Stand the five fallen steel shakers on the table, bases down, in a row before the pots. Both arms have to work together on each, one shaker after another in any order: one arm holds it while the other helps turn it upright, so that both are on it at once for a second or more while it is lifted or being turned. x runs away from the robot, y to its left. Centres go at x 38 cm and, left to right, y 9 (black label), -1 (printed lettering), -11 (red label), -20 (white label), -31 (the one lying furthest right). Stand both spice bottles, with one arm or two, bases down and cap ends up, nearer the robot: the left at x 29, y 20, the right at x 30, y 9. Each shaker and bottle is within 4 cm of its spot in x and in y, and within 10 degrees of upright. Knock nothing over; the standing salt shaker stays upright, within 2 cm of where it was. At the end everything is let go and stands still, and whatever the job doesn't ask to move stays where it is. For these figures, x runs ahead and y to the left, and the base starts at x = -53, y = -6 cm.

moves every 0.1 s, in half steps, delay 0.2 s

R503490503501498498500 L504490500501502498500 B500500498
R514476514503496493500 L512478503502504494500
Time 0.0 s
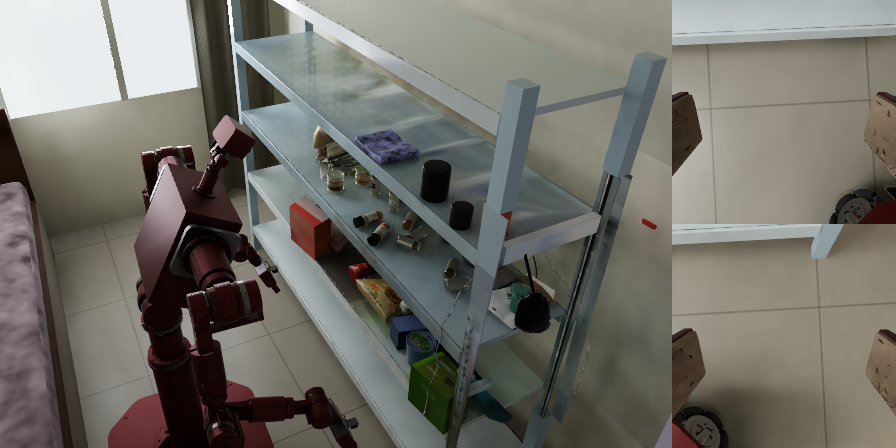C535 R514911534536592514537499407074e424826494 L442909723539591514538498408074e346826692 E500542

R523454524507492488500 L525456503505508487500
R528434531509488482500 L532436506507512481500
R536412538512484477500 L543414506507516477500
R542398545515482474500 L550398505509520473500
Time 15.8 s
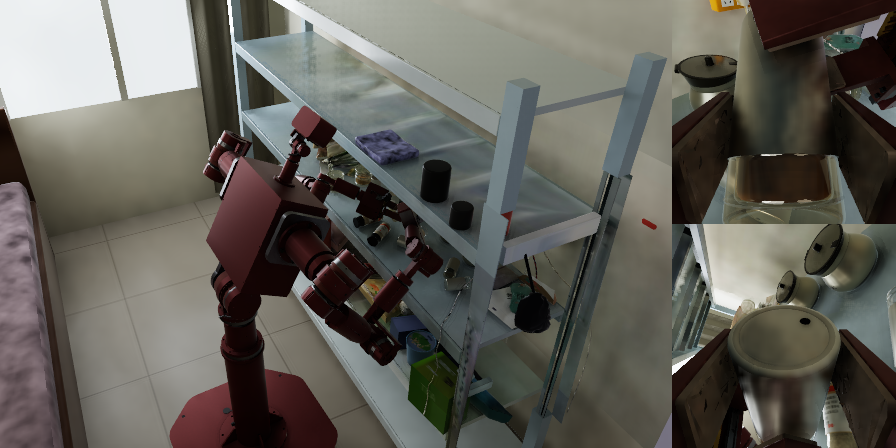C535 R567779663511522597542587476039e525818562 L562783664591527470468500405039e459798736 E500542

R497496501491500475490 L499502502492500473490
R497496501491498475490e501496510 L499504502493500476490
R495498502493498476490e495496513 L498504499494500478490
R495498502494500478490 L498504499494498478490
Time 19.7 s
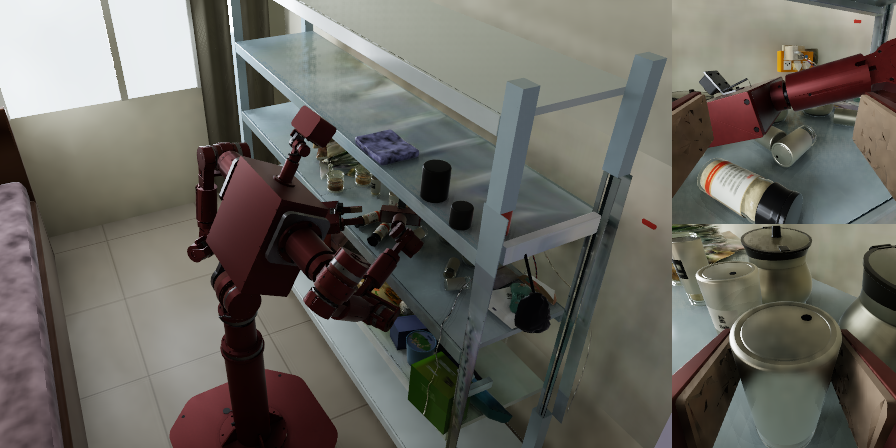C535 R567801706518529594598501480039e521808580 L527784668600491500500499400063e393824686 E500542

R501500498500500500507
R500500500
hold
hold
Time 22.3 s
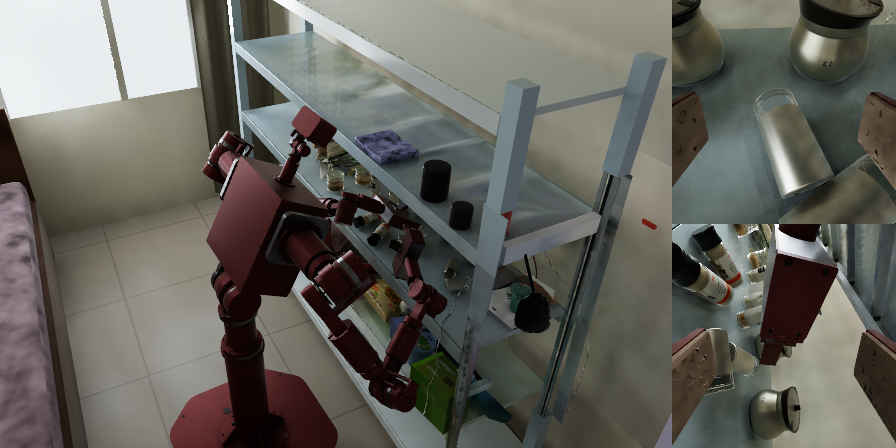C535 R558782635497505600532405506063e534821511 L573796675578554531537500407068e474797695 E500542

hold
hold
L511516506497502505500
L521532511496504511500
L533546515493504517500e521472532
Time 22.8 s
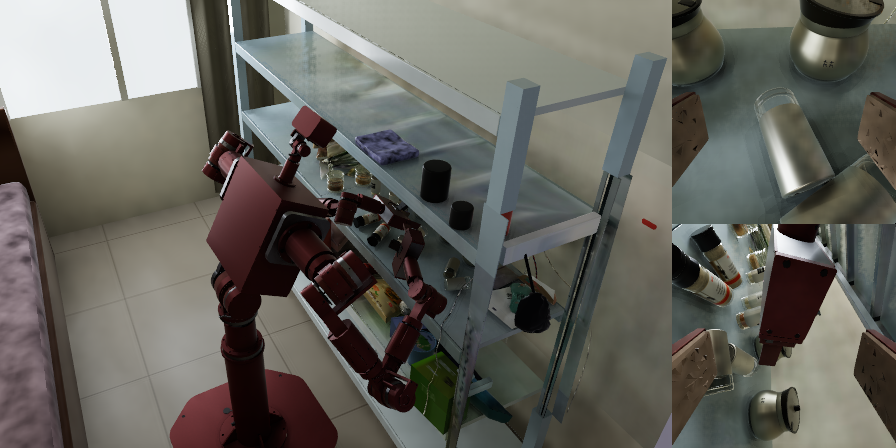C535 R558781635497505600532405506063e533821512 L573798675577556530536500407068e475796696 E500542

L540558519491504520500e529462539
L531546519493502517500
L521534511495500513500
L515526506497500510500e517474518
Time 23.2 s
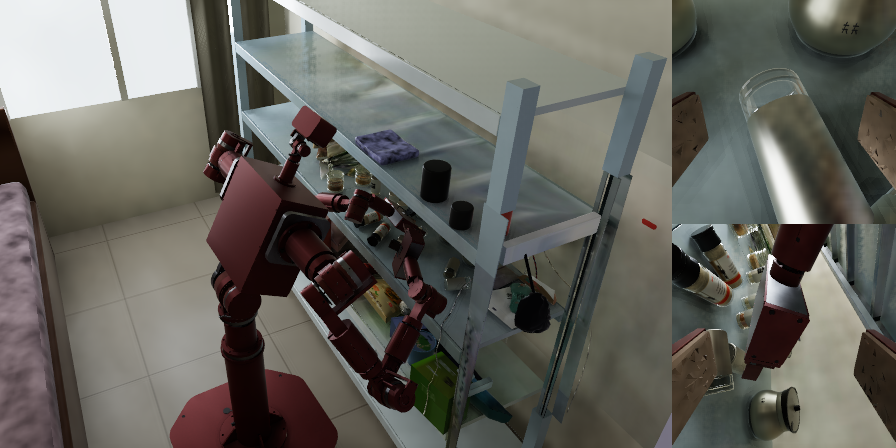C535 R558782635497505600532405506063e533821512 L580809679570567526534500406068e479792700 E500542

L510516503497502505500e515474526
L504508505499500502460
L502504501500500500460
L500502500500500500481e506488515
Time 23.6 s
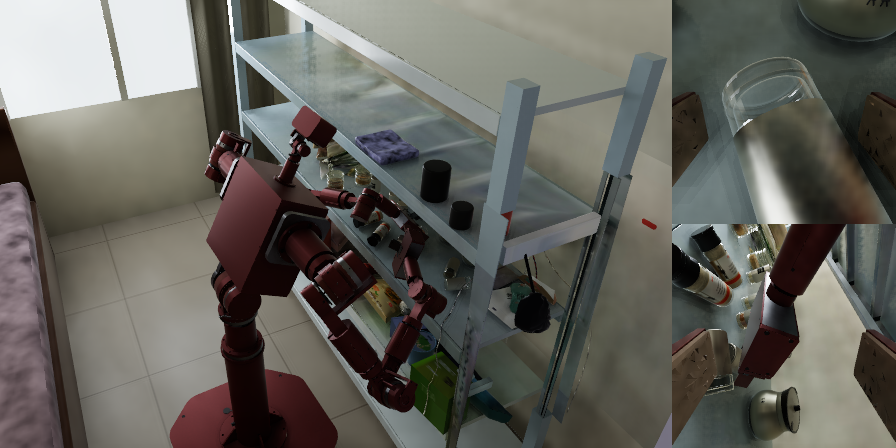C535 R558782635497505600532405506063e533821512 L582812680567571524534500406047e481788703 E500542

L500500500500500500488e506486515
L501502503502500501487
L500502500500500500488
hold
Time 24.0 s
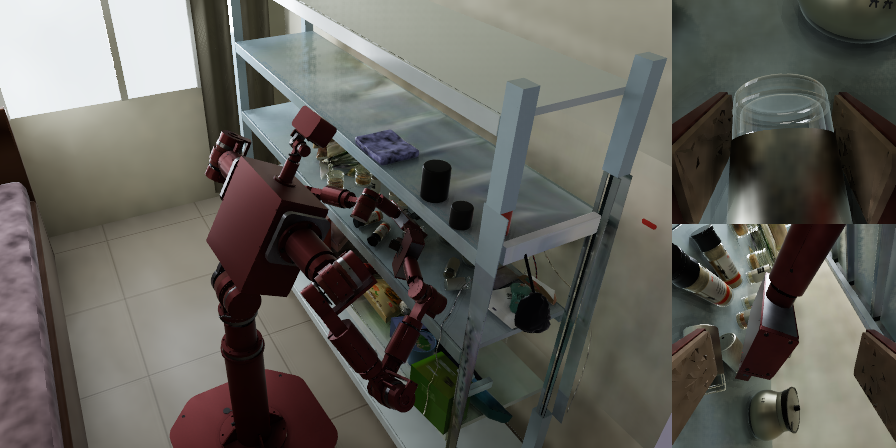C535 R558782635497505600532405506063e533821512 L583812680567570524534500406041e482786705 E500542

hold
hold
hold
L499490502
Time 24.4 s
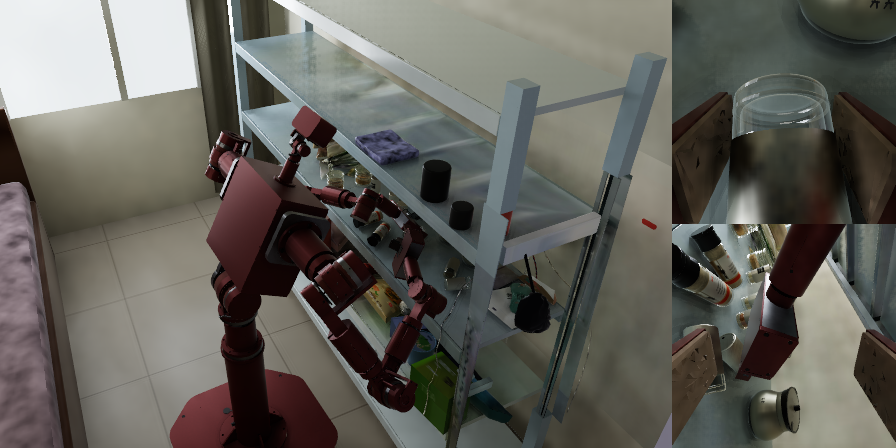C535 R558782635497505600532405506063e533821512 L583812680567570524534500406041e482786705 E500542

L499480502502500496490
L495458497501500482490
L492440493497498471490e491502541
L483442486476500464490e475520555
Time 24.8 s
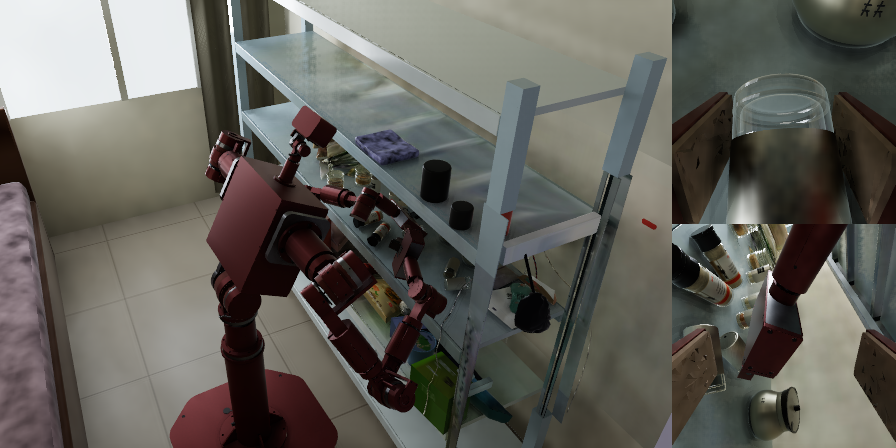C535 R558782635497505600532405506063e533821512 L582807679571566524533498406041e481787707 E500542

L478446481460502460490
R497500510501506498500e482510517 L474462477444504465490
R492500519500512496500e470516527 L474468472431506472490
R483502536500522491500 L471472473426510481490
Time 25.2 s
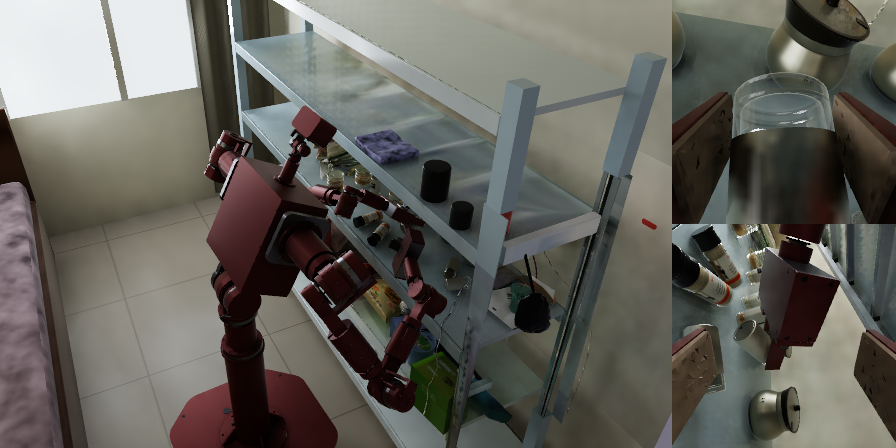C535 R558782635499505600531405505063e531822514 L578796674587549507528463411041e473795715 E500542

R475500550502532488500 L471472473424514486490
R470498554503536486500 L471472473423516495490
R469498556505538487500 L471472473424518502490
R476498539503526490500 L475470475426520506490
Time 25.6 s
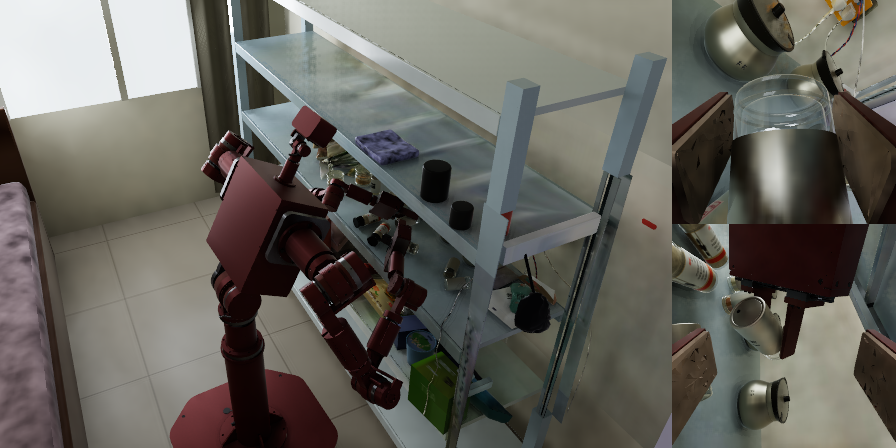C535 R554782644522504598523403499063e517826524 L572790668590534474515418445041e460807719 E500542

R482500520503516495500 L476474478431522510490
R492500507501508498500e452498517 L482482483450516509490
R496500503 L489488492469510506490
L494494494485506503490
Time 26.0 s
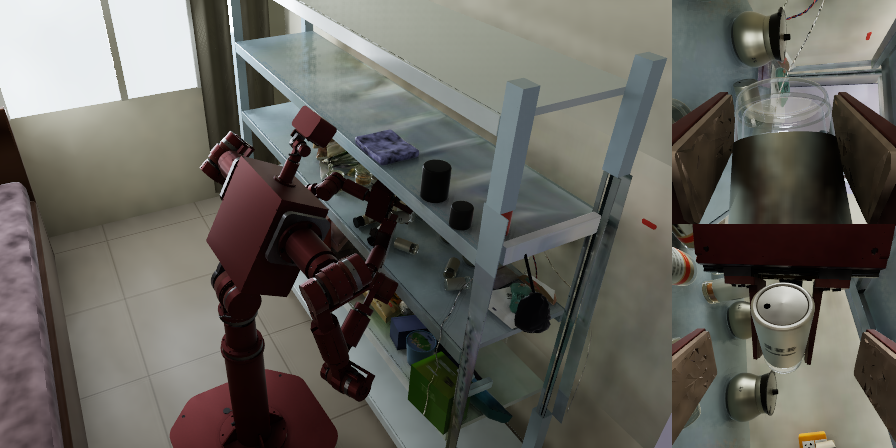C535 R549782651535501594517402495063e501828533 L567783663583520448515402487041e453811722 E500542

hold
hold
hold
R502496513
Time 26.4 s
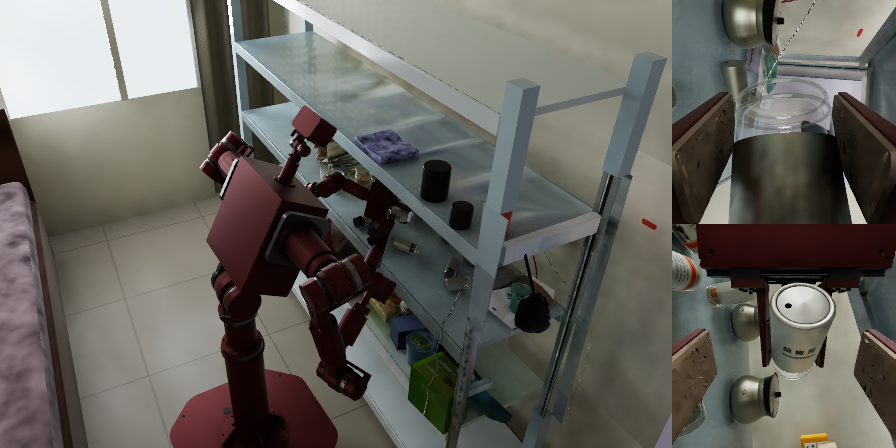C535 R550782651534501594518402495063e499828535 L566783662582518445517402493041e452811723 E500542

R504492525
R509490539
R513488548
R510492535501500498490
R506496522501500498491
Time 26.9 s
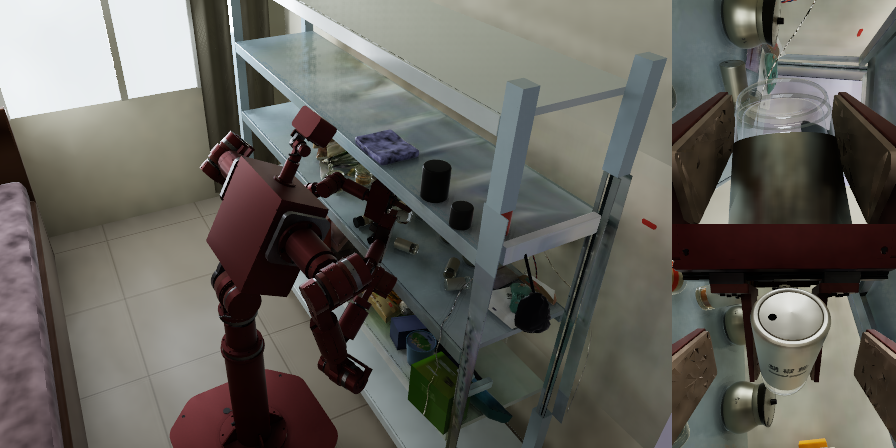C535 R552780658535501594518402494063e500828541 L566783662582518445517402493041e452811723 E500542

R505500512500500500470
R502500505500500500472
R501500503500500500488
R501500503500500500488
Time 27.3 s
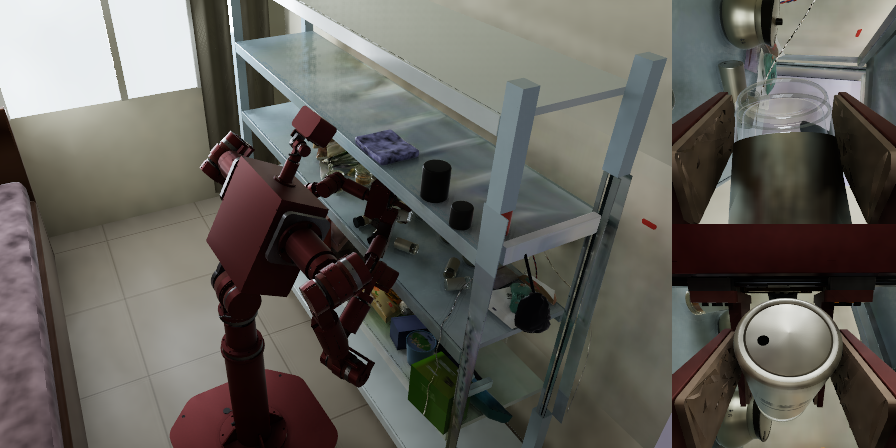C535 R553780661535500594517402494040e501827545 L567782662582517445516402494041e452811723 E500542

R502498501498498504488 L502502501498498504490
R502498501496498507490 L500502500496498507490
R502496501493496512490 L500502500494496511490
R502496501491494516490 L499506502491492516490
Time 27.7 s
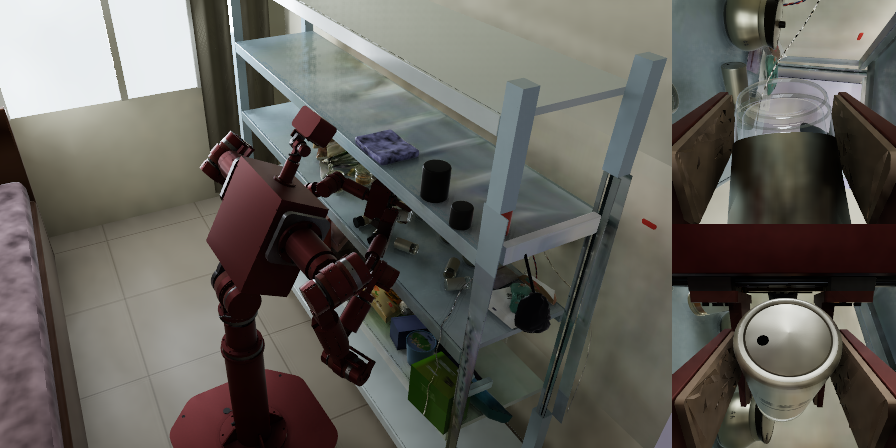C535 R553780661534503594520402496040e502826548 L567783663582519446519402495040e452811722 E500542

R502494501489492519490 L497504501489492519490
R503492499489490521490 L498504499489492521490
R503490499488490523490e554480543 L498506499488490523490
R504492500485492524490e561478542 L499504502487490525490
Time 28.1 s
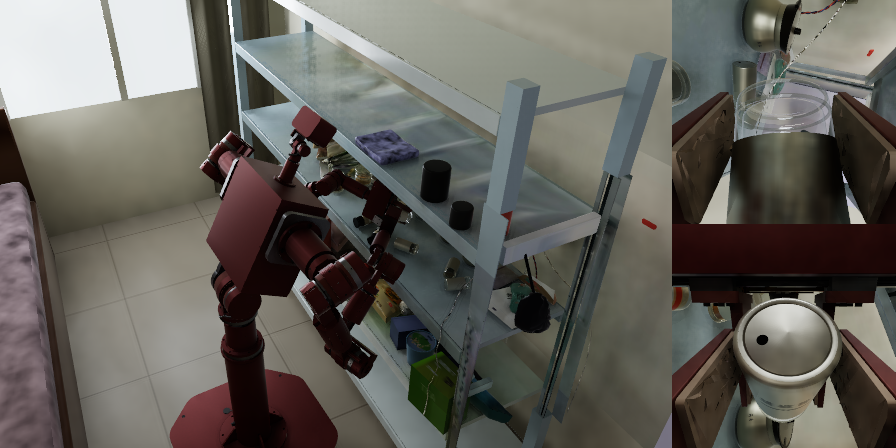C535 R553780661527515595534406506039e507824555 L566785663582526449533406505040e454811719 E500542

R506490501486492522490 L497504501488492523490e521486500
R505494503489490521490 L497504501489492521490e519484506
R504492502489490519490 L497504501489492521490
R504492500489492519490 L497506501489492519490
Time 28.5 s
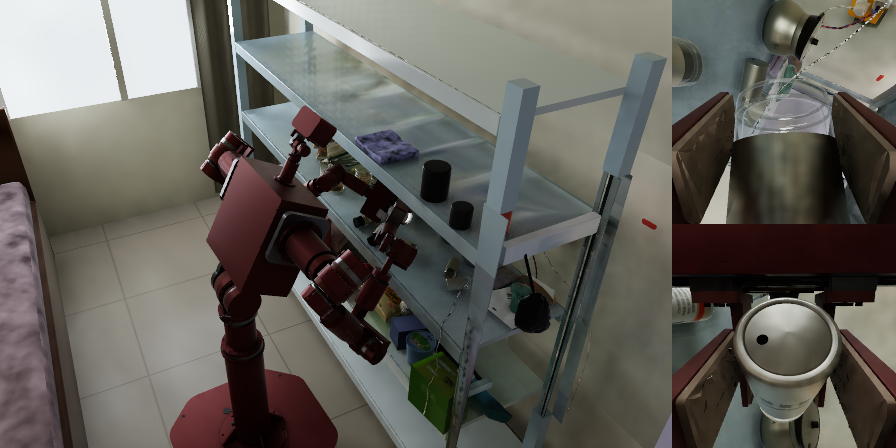C535 R554778661517529594549415517039e517818564 L566785664580535451548414517040e458809717 E500542

R504494502492494514490 L498504499491494516490
R504494502494496511490e531484510 L498502499493496512490e512484516
R504496502496498507490e525490504 L498502499496498507523e507486524
R503498499 L498502499500498504523
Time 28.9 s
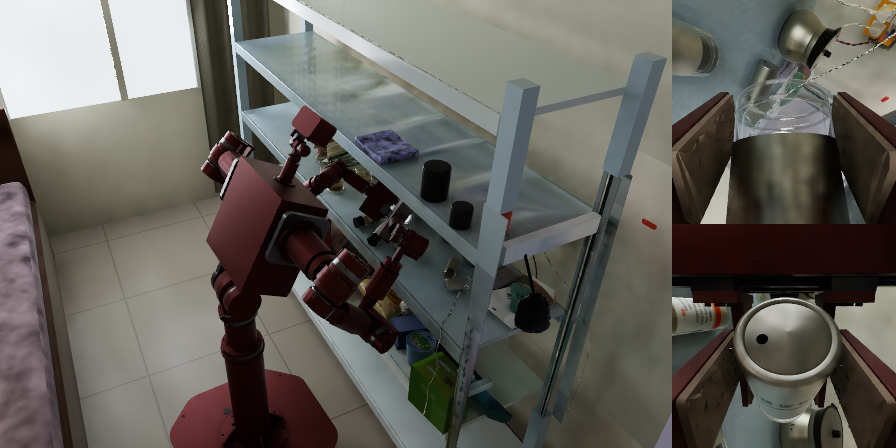C535 R555777661509537593558422525039e524814570 L565786664578541452557421524040e461807717 E500542

L500502500499498502508
hold
hold
hold
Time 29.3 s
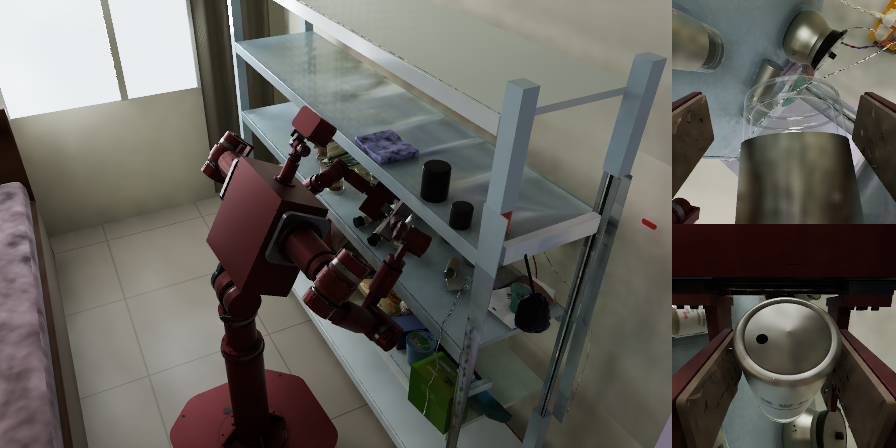C535 R555777661508537593558423526039e526813570 L565786663577542452558422525063e462805719 E500542

hold
L489494508
L479488514
R509506509508508511490 L459480530504502497500
R517512518514516521490 L441474545506504497500
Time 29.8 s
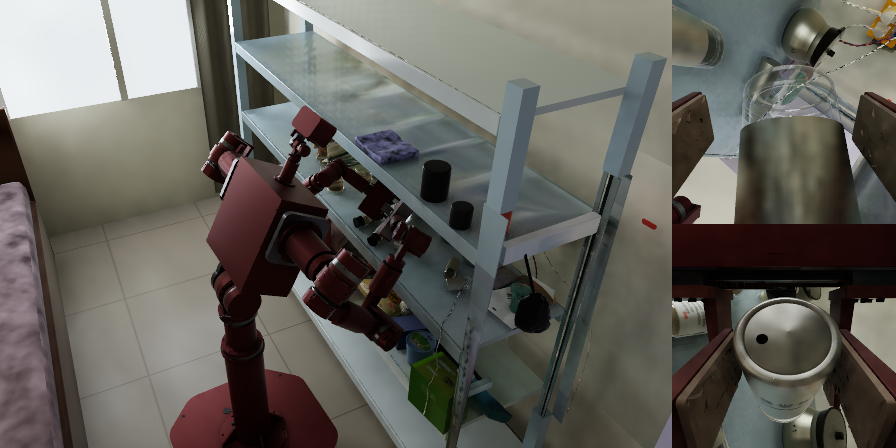C535 R555777661508537593558423526039e524813571 L563784664577542452557422524063e461806721 E500542

R514526524507530542490 L435478565517508486500
R509536525502542560490e445498522 L436482577524514477500
R526540539510548565490e445498518 L443488580527516476500
R551542553518550564490 L449492577529516475500
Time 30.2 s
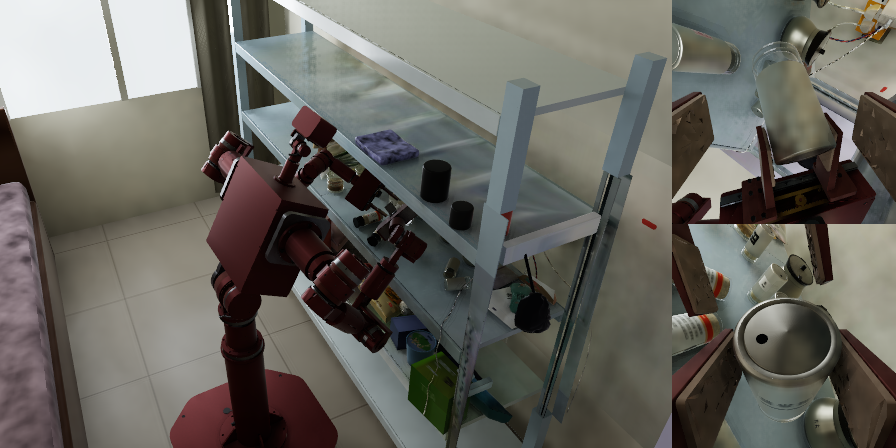C535 R559780666519535592583445504039e514814573 L550779677578540452550414511063e453806731 E500542

R553544554516548563490 L462496557522510480500e446506537
R549546549510546562490e486478534 L476500537513506489500e465508515
R533550536498532545490e527488517 L489500517505504496500
R523552520487518527490 L497500505
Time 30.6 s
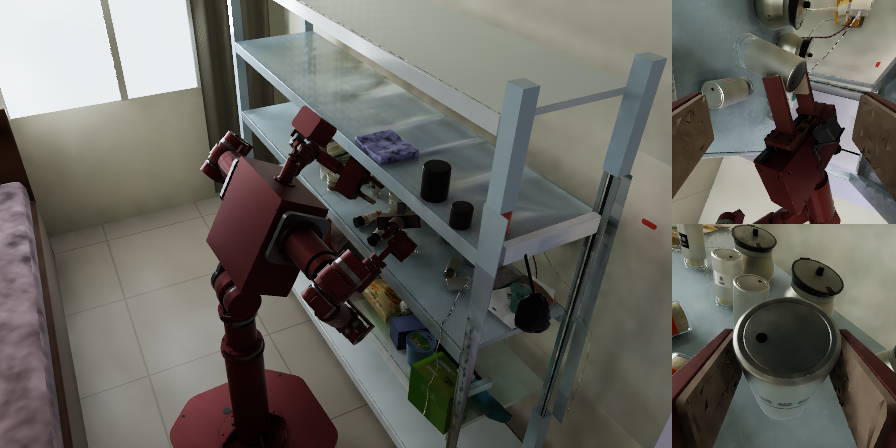C535 R569791677534539585594492466039e505811579 L541778689579536451537407492063e442807742 E500542

R529544518486510517490
R539536524484502509490e573484508
R526520514489500503490e570496493
R511506501
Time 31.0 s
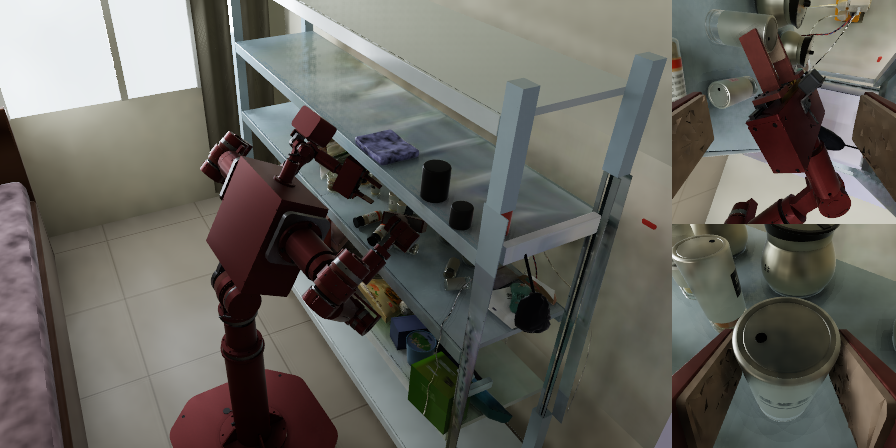C535 R575801682534553578591502459039e511808583 L541778689579536451537407492063e440807742 E500542

R501506498
Le503506490
Le503504490
hold
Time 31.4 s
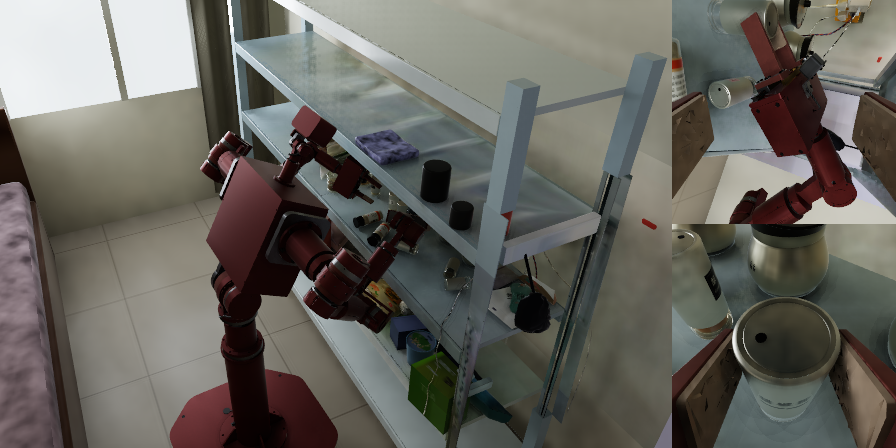C535 R577801682535553577591500459039e517808582 L541778690579536451537407492063e440807742 E500542

hold
hold
R500502500500500500519
R499500497500500500519
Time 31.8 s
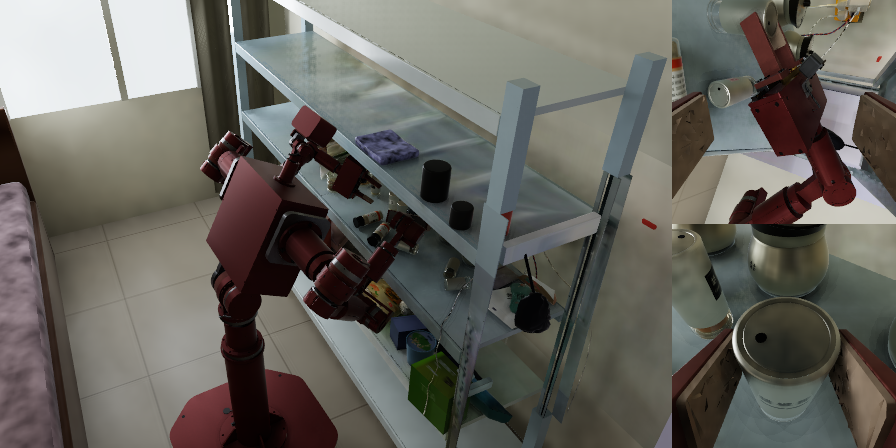C535 R577801682535553577591500459039e517808582 L541778690579536450537407492063e441807741 E500542

R501498498500500500507
Re514504492
Re514504492
hold
